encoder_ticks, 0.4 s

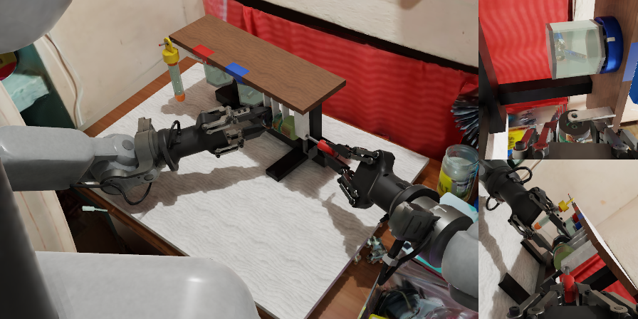R joints 48 -9 -112 124 11 13 10, 473 -205 159, 79 59 -16, 46 -40 79, 15. L joints 161 60 -90 -73 -154 18 50, 555 -100 156, 24 -96 16, -14 13 98, 39. Camera -123 -199 736, 69 16 -70, 12 -99 -12
2590,1941,772,3453,2179,2196,2161,15,3881,2726,1022,1212,292,2257,2620,39

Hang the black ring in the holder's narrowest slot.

2592,1961,766,3452,2187,2188,2175,0,3883,2724,1020,1212,290,2256,2618,32
